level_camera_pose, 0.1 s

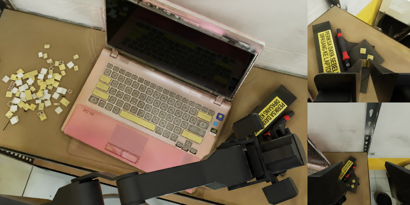R 354 614 145, 18 67 72, 97 1 -25, 85. L 271 832 122, 56 79 23, 39 -1 -92, 11. Camera 877, 0 96 28, 100 0 0
R588654286518567572597501475085 L568708280556579523539499408011

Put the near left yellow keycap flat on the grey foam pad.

R588653286518567572597501475085 L567712281556579523539499408009
